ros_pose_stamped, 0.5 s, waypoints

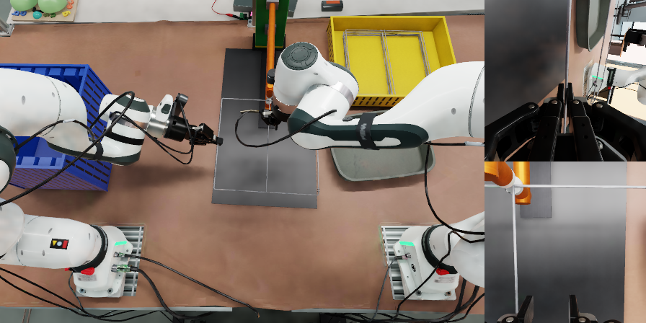R 354 -68 221, 6 -1 -100, -7 -100 1, 36. L 328 138 172, -12 -88 -47, -3 -47 88, 6. Camera -48 32 1041, 33 3 -94, 0 -100 -3
right_pose: {position: {x: 0.3543, y: -0.0676, z: 0.2213}, orientation: {x: 0.999, y: -0.035, z: 0.032, w: 0.005}}
right_gripper: {position: 0.0355}
left_pose: {position: {x: 0.3275, y: 0.1376, z: 0.1715}, orientation: {x: 0.855, y: -0.043, z: -0.044, w: 0.515}}
left_gripper: {position: 0.0061}

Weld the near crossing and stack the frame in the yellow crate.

right_pose: {position: {x: 0.3070, y: -0.1811, z: 0.1984}, orientation: {x: 1.000, y: -0.031, z: 0.001, w: 0.000}}
right_gripper: {position: 0.0351}
left_pose: {position: {x: 0.3276, y: 0.1378, z: 0.1714}, orientation: {x: 0.855, y: -0.043, z: -0.044, w: 0.515}}
left_gripper: {position: 0.0000}
